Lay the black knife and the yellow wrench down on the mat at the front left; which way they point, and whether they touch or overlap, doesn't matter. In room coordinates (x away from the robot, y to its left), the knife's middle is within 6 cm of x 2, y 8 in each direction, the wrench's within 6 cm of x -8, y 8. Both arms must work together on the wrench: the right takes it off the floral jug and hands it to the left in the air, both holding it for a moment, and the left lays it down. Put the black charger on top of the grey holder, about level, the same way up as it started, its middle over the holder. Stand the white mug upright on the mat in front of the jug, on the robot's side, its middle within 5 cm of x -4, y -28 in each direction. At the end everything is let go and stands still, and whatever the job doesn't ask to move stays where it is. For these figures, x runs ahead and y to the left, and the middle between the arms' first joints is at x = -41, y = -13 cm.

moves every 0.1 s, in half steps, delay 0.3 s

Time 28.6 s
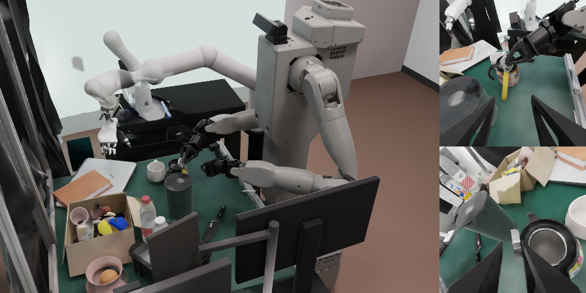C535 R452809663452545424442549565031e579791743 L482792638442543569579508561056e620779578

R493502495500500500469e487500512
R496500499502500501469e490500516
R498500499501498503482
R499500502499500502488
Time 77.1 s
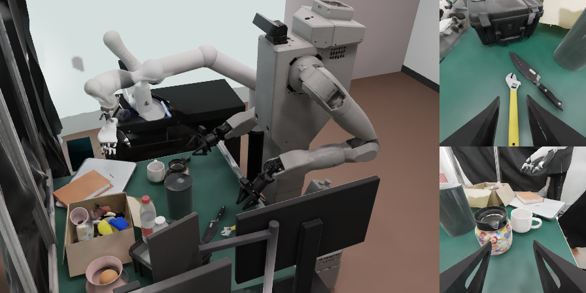C535 R456819700421524443441497581068e598779766 L520818595434562457445500584041e660771646

R490550579519492471500e474514484
R497540567512494474500e480512486
R500528551508498479500e484510490
R501518532505500487500e490506492
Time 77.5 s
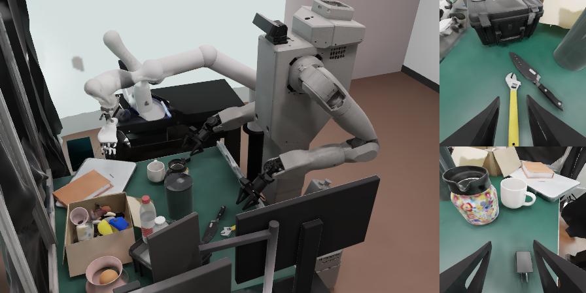C535 R452831718437551441430497571068e593782763 L520818595434562457445500584041e660771646

R502508513e497502497
R501504503
R502504501
R502504501
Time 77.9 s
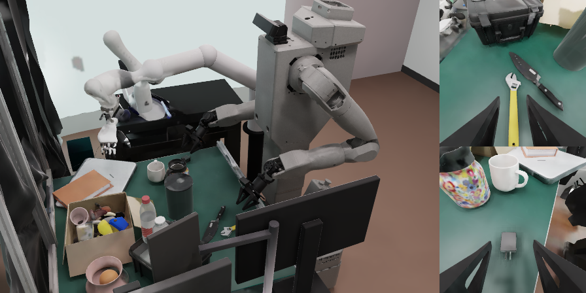C535 R451833725441556442430499571068e590783762 L520819595434562457445500584041e660771646

R501504503
hold
hold
hold
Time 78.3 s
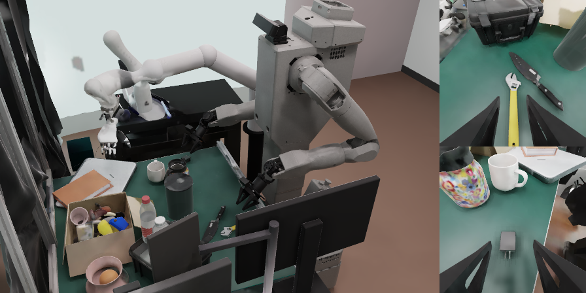C535 R452834725441557442430500571068e590784762 L520819595434562457445500584041e660771646

hold
R498520489500502500495
R493538478500502500495
R491550467498502499493
R485546467
R480534478
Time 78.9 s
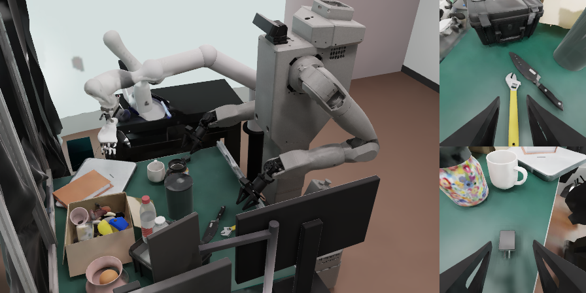C535 R451839722442558443430500572063e589785760 L520819595434562457445500584041e660771646

R478526484
R486512491501502503460
R493502495502502501460
R501498498500500500460
